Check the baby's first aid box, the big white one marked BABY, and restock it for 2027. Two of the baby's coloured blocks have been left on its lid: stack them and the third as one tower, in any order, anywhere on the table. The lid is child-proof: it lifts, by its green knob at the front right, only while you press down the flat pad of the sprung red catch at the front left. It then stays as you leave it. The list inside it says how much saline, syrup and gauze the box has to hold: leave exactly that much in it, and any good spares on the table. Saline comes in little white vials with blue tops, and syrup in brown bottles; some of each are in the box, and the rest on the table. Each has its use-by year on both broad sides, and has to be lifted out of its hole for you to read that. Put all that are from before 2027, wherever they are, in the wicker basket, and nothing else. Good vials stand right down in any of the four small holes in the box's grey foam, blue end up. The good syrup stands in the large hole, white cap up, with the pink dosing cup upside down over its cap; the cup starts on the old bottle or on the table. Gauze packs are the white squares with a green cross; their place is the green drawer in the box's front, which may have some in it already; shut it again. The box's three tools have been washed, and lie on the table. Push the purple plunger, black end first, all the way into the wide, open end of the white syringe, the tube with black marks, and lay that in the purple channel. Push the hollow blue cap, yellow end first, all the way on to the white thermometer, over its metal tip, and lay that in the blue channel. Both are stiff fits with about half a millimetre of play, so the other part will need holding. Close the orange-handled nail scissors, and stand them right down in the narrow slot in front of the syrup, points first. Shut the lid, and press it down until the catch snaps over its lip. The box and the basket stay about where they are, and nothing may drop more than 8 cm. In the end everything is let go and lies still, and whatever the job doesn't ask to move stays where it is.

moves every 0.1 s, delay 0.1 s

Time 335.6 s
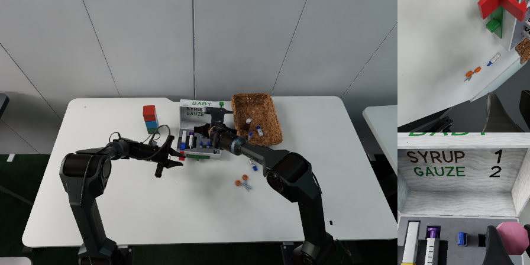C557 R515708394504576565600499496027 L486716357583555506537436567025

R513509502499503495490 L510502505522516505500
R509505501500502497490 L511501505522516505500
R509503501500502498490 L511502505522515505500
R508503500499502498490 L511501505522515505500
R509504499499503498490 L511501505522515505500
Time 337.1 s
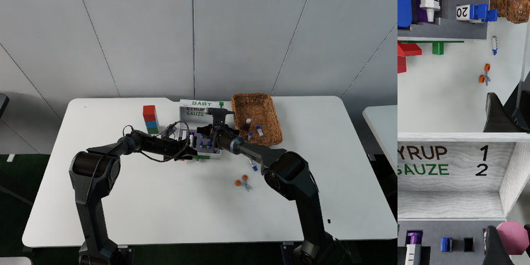C557 R518710395508577564600495493027 L496713363581558504558419497025

L501504502503501502500
L501504501503501502500
L500504502503501502500
L500503501
L500502501
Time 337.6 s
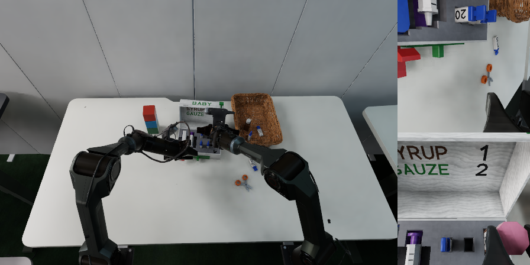C557 R518710395508577564600495493027 L496713363581559504559419494025

hold
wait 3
R499502498
R498503497
R499504497
R499504497
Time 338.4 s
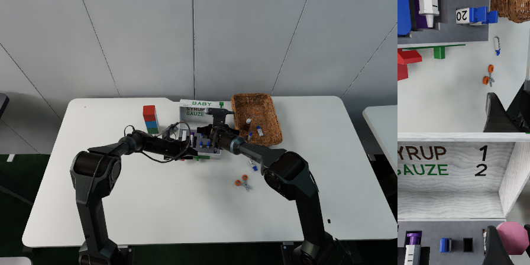C557 R518711395509576564600495492027 L496713363580559504559420494025

R499505497
R498506498
R498509497
R497511496
R497510495
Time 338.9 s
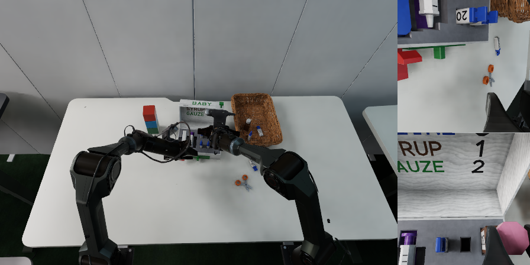C557 R519713395510576564599494491027 L496713363580559504559420494025

R497510497
R498513498
R498514498
R498514500
R498515501
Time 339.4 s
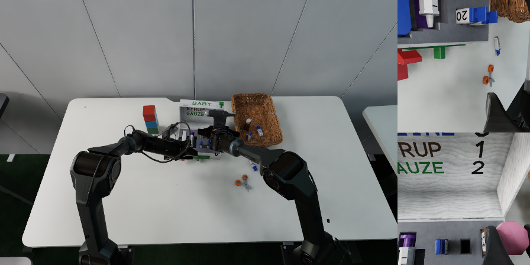C557 R519713395510575566599495491027 L496713363580559504559420493025

R498514500
R497514499
R498514499
R498514499497499500490
R498514498497499500490
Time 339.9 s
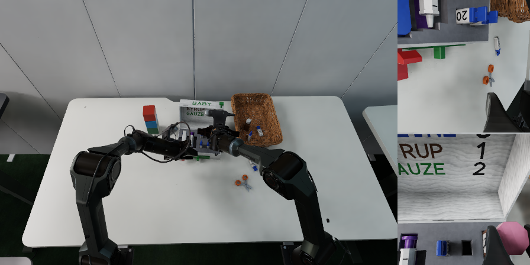C557 R518713396509575566599495491027 L496713363580559504559420493025

R498514498497499500490
R499514498
R499514497
R499510497
R499506497
R498498497
R498490497
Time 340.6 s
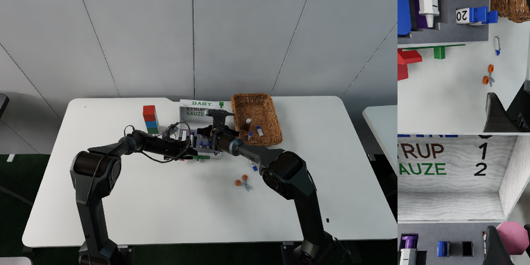C557 R518713396509575565600495492028 L496713363580559504559420493025

R497486497
R498483498499499500490
R498485499
R498487500
R498490500
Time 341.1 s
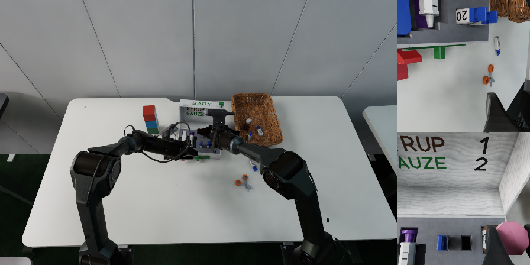C557 R518713395509578562600493494028 L496713363580559504559420493025

R498492500502500502490
R498492500502500502490
R498492500
R499492499
R499492499
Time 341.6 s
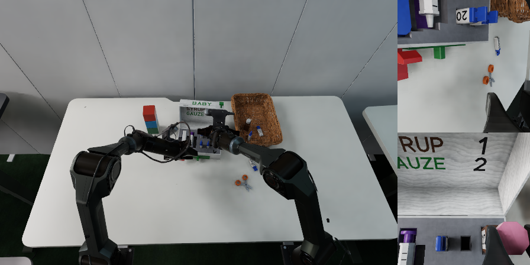C557 R518713395510578562600493493028 L496713363580559504559420493025

R499492499
R498492500
R498492500
R497493500
R498496500
